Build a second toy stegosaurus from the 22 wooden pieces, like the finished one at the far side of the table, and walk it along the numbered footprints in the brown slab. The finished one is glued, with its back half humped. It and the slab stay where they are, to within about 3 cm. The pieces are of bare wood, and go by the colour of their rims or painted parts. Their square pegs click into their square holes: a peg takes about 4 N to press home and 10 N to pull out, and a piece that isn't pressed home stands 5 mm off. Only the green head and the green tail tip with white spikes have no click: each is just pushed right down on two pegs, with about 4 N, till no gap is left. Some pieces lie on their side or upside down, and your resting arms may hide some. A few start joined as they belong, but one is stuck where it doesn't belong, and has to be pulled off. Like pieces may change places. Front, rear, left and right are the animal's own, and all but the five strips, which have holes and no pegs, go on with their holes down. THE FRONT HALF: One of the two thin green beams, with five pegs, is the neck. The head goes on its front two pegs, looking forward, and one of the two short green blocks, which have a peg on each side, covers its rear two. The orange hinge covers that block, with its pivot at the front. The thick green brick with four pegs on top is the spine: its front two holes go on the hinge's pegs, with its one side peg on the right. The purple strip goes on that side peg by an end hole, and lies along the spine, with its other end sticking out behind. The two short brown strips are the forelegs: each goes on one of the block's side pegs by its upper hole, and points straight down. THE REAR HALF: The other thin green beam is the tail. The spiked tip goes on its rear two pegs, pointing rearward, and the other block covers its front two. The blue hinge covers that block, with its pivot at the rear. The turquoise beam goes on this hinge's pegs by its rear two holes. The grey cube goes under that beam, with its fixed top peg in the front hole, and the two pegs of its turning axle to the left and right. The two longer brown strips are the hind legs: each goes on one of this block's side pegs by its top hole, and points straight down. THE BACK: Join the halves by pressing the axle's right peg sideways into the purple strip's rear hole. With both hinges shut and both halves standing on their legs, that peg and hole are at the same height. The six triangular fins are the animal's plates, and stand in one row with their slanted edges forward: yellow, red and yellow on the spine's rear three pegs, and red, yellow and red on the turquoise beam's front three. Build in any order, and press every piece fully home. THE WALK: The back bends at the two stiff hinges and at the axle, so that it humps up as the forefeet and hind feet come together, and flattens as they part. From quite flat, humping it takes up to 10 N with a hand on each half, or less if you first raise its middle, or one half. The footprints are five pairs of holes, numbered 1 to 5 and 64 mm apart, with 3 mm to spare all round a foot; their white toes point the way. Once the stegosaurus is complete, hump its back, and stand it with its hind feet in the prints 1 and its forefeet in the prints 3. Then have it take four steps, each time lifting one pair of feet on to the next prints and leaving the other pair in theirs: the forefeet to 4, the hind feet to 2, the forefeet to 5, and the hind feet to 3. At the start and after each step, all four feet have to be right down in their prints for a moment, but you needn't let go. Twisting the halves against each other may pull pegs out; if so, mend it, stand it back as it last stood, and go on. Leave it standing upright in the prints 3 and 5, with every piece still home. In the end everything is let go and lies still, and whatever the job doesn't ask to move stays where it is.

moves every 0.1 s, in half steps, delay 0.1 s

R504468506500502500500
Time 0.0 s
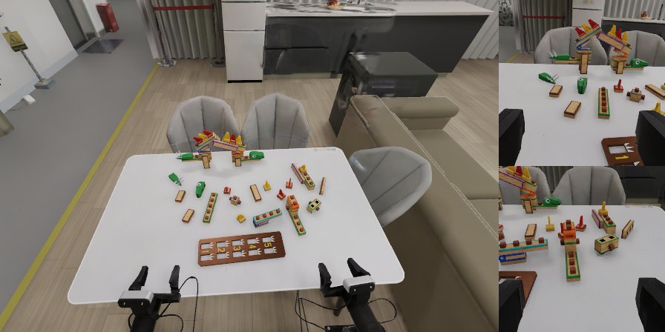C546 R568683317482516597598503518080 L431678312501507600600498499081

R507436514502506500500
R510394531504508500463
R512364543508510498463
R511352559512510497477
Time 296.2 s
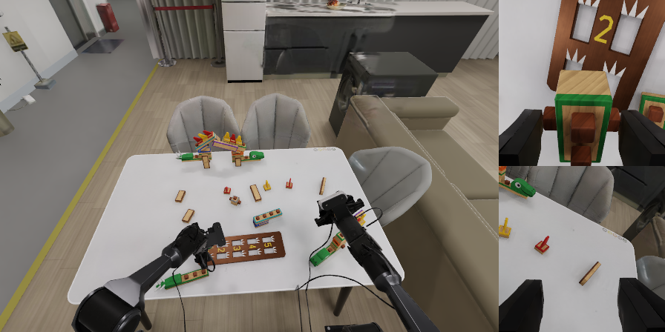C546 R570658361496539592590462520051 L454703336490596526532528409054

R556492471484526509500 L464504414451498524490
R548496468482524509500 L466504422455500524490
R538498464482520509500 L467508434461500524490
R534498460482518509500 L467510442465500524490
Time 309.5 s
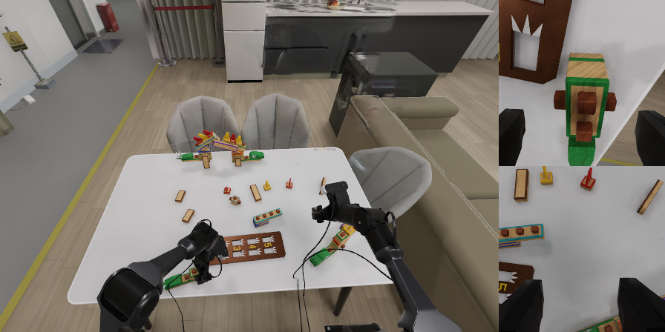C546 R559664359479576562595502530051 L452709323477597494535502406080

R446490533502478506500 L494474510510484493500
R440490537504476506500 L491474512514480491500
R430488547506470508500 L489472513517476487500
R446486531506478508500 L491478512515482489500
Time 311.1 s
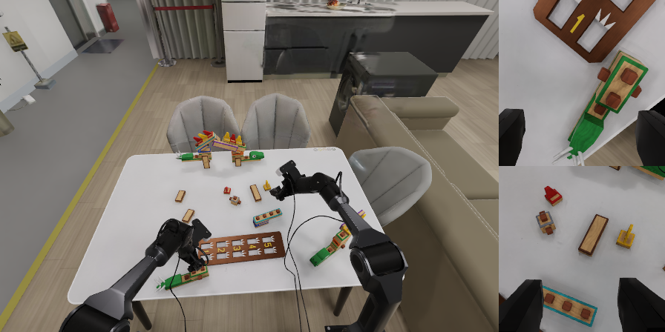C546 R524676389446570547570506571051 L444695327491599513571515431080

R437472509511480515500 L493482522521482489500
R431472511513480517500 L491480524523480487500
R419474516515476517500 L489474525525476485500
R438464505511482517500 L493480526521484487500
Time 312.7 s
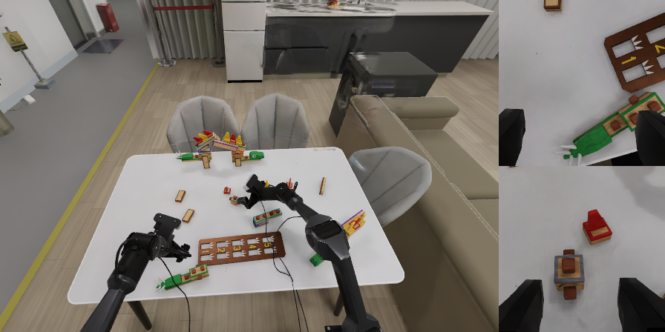C546 R491710403427558537545500589051 L433680329497591541596515475080

R459426488509488518500 L482460531533478486500
R461426486507488518500 L482458531533478486500
R463422486507490518500 L483458529533480488500
R465416486507490518500 L483458529533480488500
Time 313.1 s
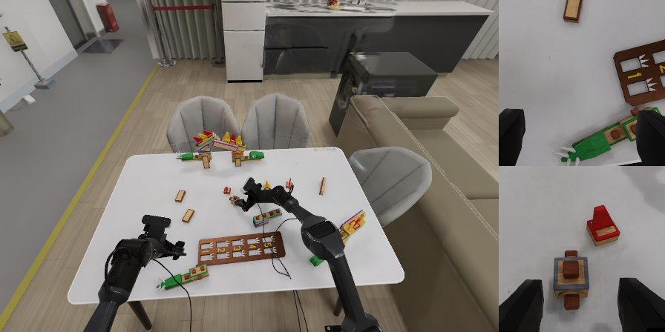C546 R487715404427557537544499590051 L429676329496587550599510489080

R469408484507490518500 L484460531533482490500
R473402485505490518500 L486462531530484492500
R477398485507492518500 L486464531530486492500
R477396485505492518500 L490468534526490493500
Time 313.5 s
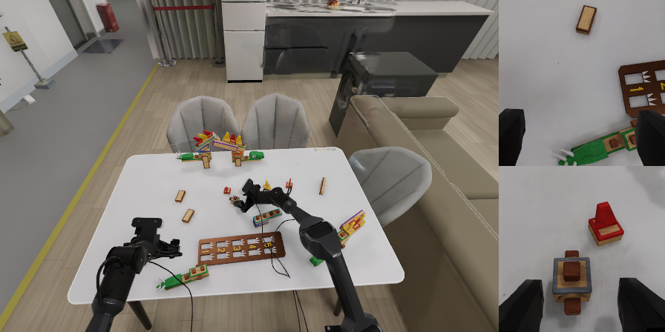C546 R486717404426557537544499590051 L427672328495583556600507500080

R479396483505492518500 L488470533526490495500
R479398481505490518500 L488470533528490493500
R481402483505490516500 L490470534528490495500
R485418485505492512500 L490476534526492495500
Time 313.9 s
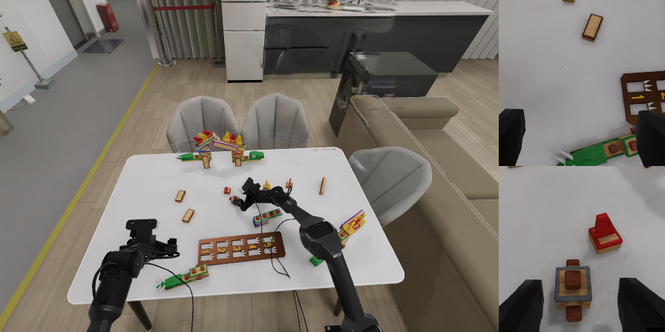C546 R485711404423553536543501590051 L426671328494580559600504505080

R491446490504494506500 L490482534526492495500
R496472496 L490482534524494497500
R498492498 L494478534522496499500
L496476536522498499500
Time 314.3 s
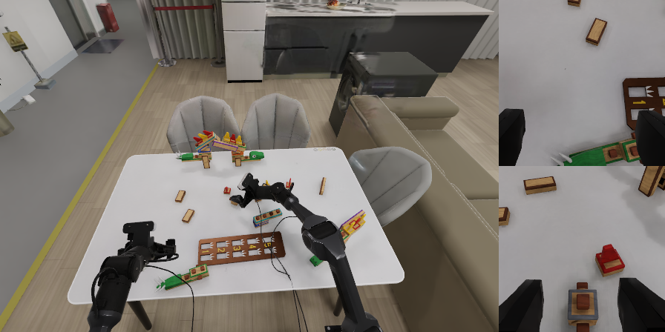C546 R483704402421550535541500591051 L425672327493579561600502509080

L496476536520500499500
L496476536520500501500
L496476536520500501500
L498478532518500501500
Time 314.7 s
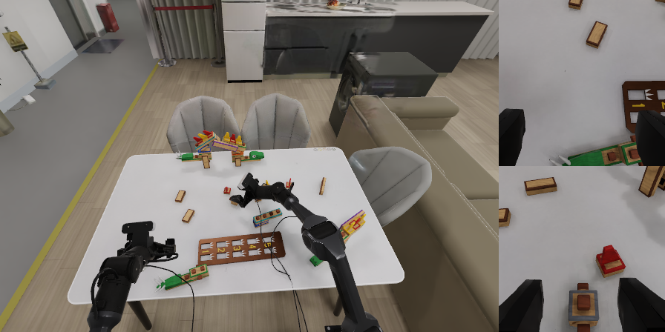C546 R483704403421550535541500591051 L425671328493577563600502509080

L499482526514500501500
L499488520510500501500
L499492514506500500500
L500496508
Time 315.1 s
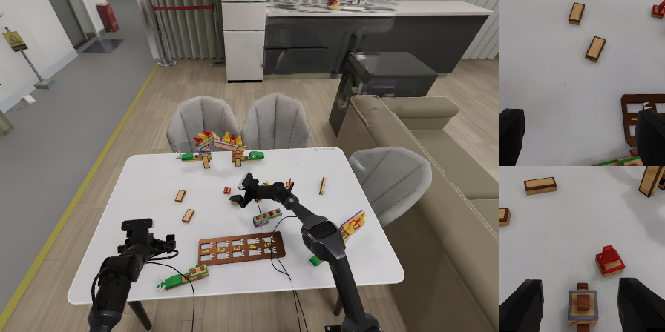C546 R483704403421550535541500591051 L424669331493574567600502509080

L500498502
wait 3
R506518500
R510538503
R516554503
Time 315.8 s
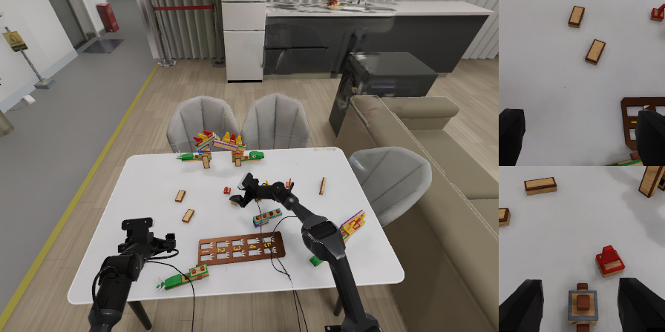C546 R483704403421550535540499592051 L424669332493573567600502509080

R520570503
R514568507
R502556508
R492550510
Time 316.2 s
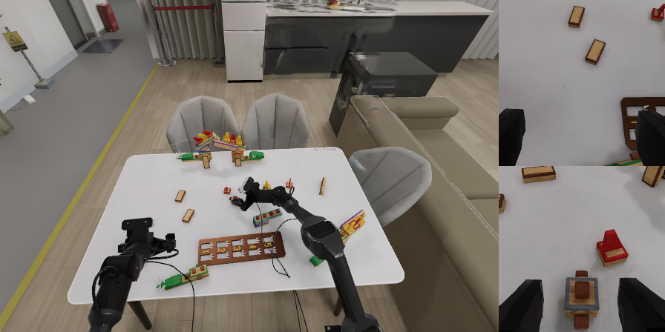C546 R485713403421550535540500591051 L424669332493573567600501509080

R485540511
R484528505
R484524503
R486524503
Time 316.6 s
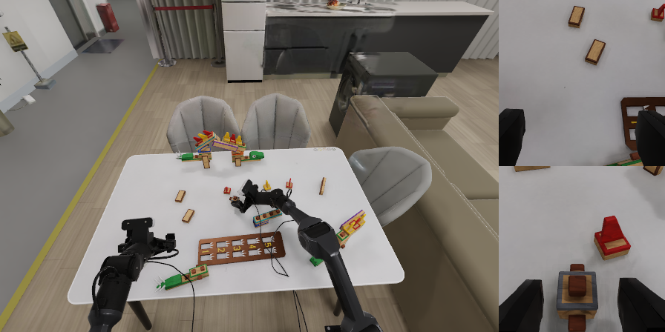C546 R483717404421550536541499591051 L424669332493573567600501509080

R488524503
R490524501
R490524501
R490524501
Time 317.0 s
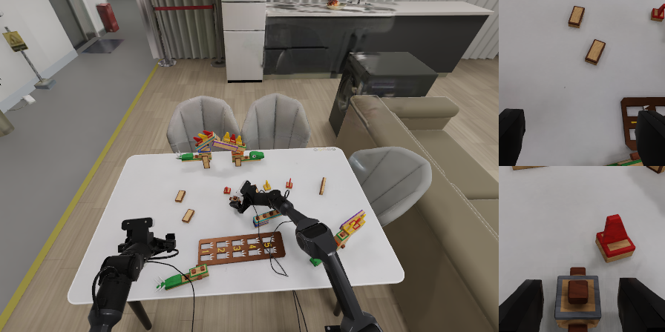C546 R481720405421550536541500591051 L424669332493573567600501509080

R490522501
R494518500
R496512500
R498508498
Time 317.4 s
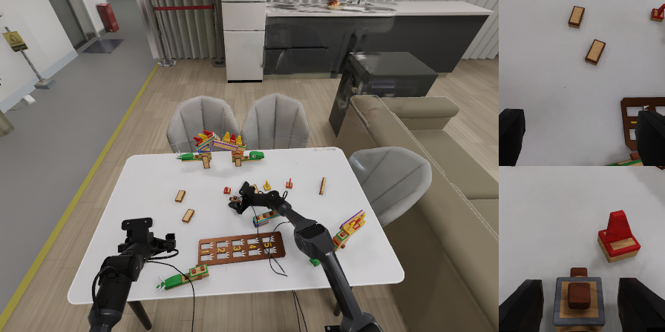C546 R480721406421550536541500591051 L424669332493573568600501509080

R500508498
R500508498
R500508498
R500506498
R500506498
R500504498
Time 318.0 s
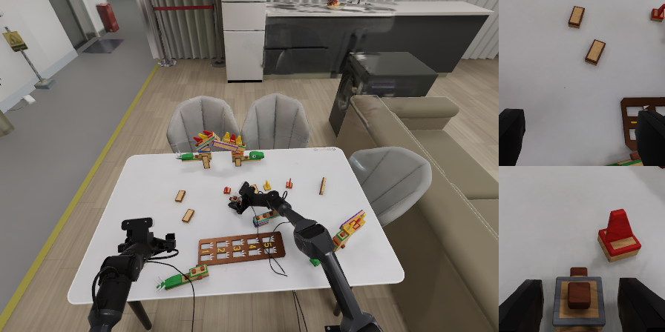C546 R480722405421550535541500591051 L424669332493573568600501509080

R500504498
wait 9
R500500500500500500460
R500498500500500500460
R500488500500500500463
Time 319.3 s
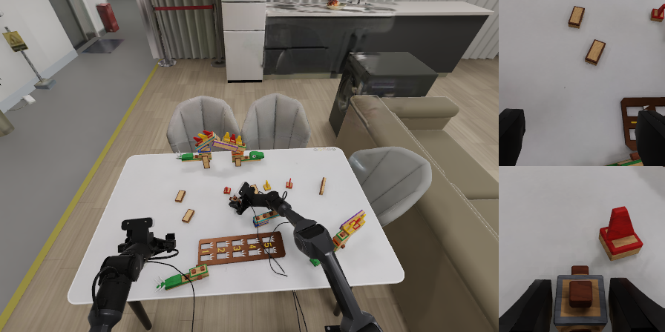C546 R480722405421550535541500591031 L424669332493573568600501509080

R500478500500500500470
R498450498502498500470
R496422494502496500470
R493386482502488498490
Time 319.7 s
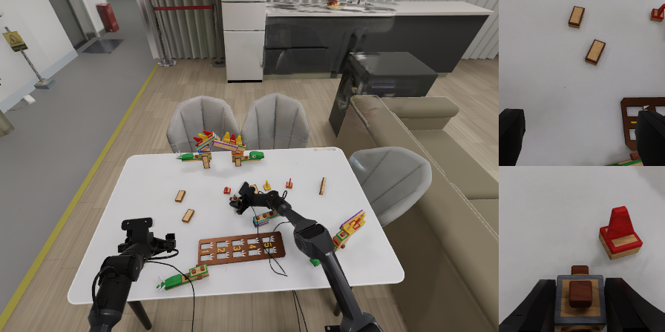C546 R480720405422552535541500591031 L424669332493573568600501509080

R492360468502482496490
R504356452503478484490
R517362443505478474490
R535392442506482466490
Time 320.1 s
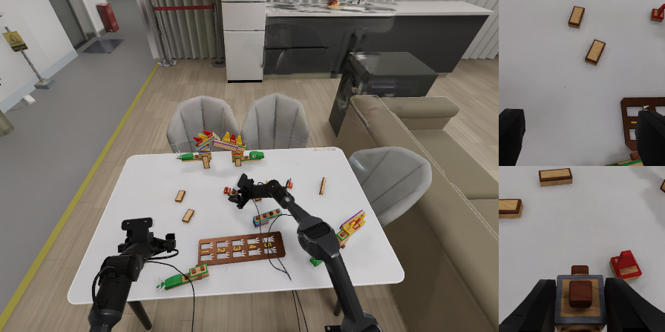C546 R480701398422558524528498596031 L424669332493573568600501509080

R549418446506486462490
R540448470505494472490
R549466472504498470490
R560476471506498466490
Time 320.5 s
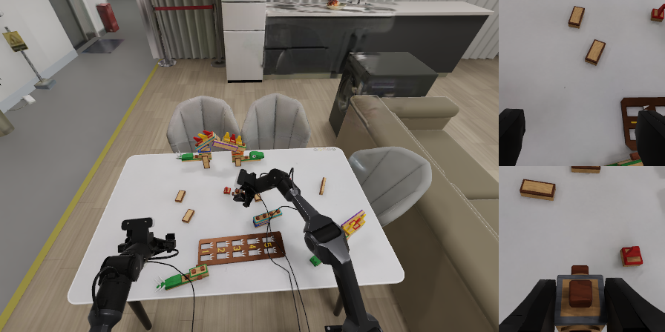C546 R487690390433572518518492598031 L424669332493573568600501509080

R547480480505500474490
R553482481507500472490
R563488479510500468490
R553494483509500472490
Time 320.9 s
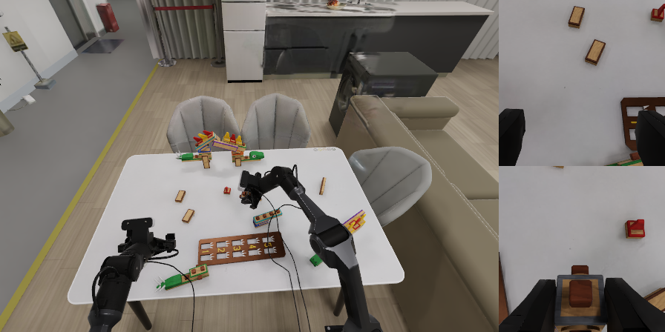C546 R496687384446582517512487598031 L424669332493573568600501509080

R561496483510500470490
R569500481510500466490
R561504485510500470490
R567506483510498468490
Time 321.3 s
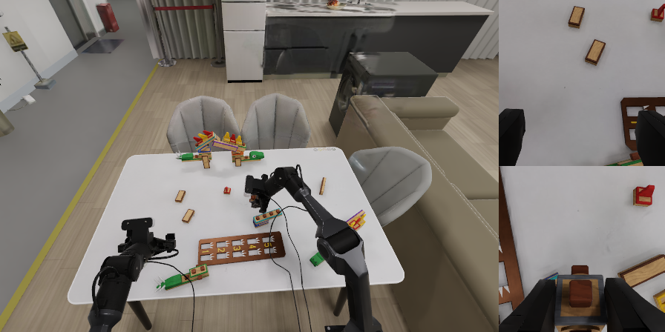C546 R506686379460590518506483598031 L424669332493573568600501509080

R573512482510498466490
R569514485508496468490
R573518486508496466490
R577522482508494462490
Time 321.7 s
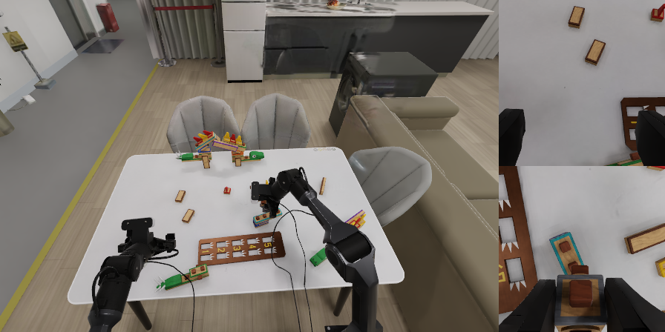C546 R516686374473594519501480598031 L424669332493573568600501509081

R573522486508494464490
R575526486506492462490
R581530484504490460490
R575532488504490462490
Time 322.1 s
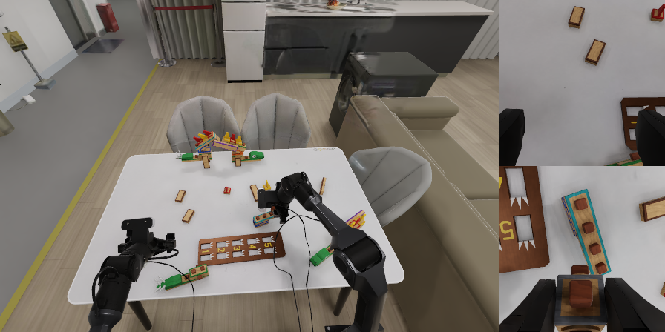C546 R527687368488597520494480598031 L424669332493573568600501509081

R581536486502490460490
R585538486500490456490
R577538490500492460490
R581542490500490456490
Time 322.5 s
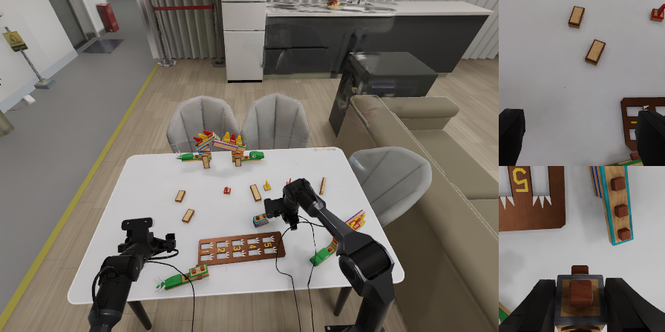C546 R537691364504598519486482597031 L424669332493573568600501509081

R587546490498490452490
R574542496498492458490
R576548500498492458490
R580556498496490454490
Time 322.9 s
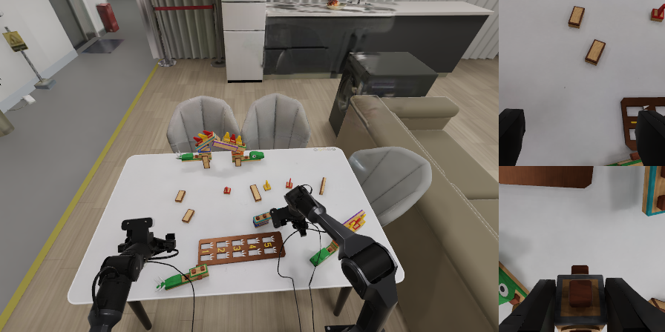C546 R547695360520597517480487597031 L424669332493573568600501509081

R570550502496492460490
R566560505496490460490
R562572509494490458490
R552566509494492464490
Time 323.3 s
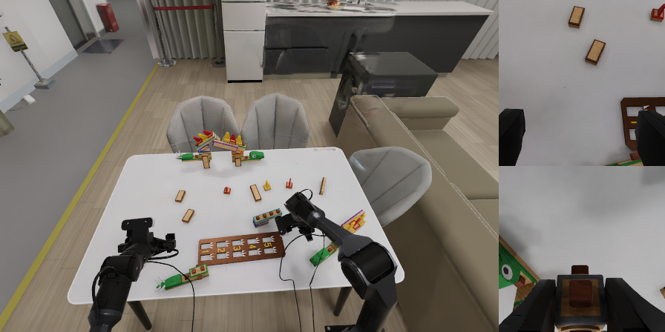C546 R554702359533593516476492597031 L424669332493573568600501509081

R544566508492492468490
R540564508493492472490
R536556508493492476490
R534554508493494478490
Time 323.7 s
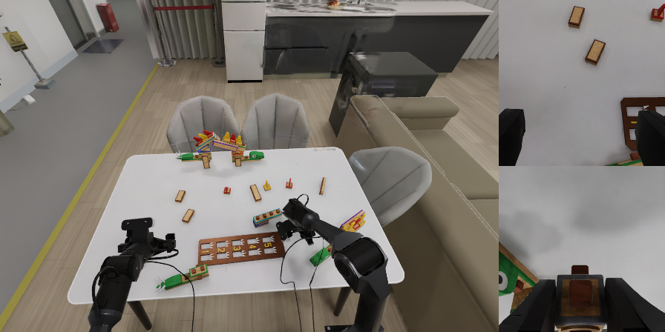C546 R557709358540591514475496597031 L424669332493573568600501509081

R530550508493494478490
R530548506495494480490
R528546505495492480490
R526540505495490482490
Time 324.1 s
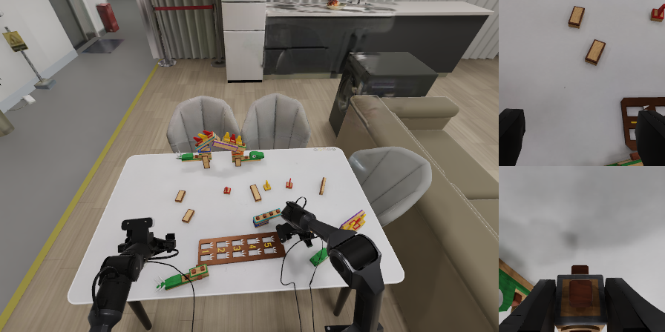C546 R557714358541590513476497597031 L424669332493573568600501509081

R524538505495490482490
R526534503495492482490
R524534503495492482490
R524536503495490482490
